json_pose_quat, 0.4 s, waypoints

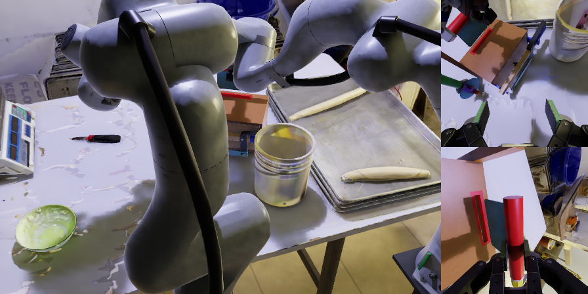R 724 -2 233, 62 -35 -71, 62 -33 71, 27. L 562 241 256, 16 -66 -73, -99 -10 -13, 87. Camera -482 407 966, 74 -22 -64, -29 -96 -1
{"right": {"position": [0.724, -0.002, 0.233], "rotation": [0.332, 0.794, 0.471, 0.190], "gripper": 0.027}, "left": {"position": [0.562, 0.241, 0.256], "rotation": [0.197, 0.674, -0.641, 0.308], "gripper": 0.087}}

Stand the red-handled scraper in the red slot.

{"right": {"position": [0.723, 0.001, 0.215], "rotation": [0.332, 0.795, 0.469, 0.191], "gripper": 0.000}, "left": {"position": [0.563, 0.241, 0.256], "rotation": [0.197, 0.676, -0.640, 0.307]}}
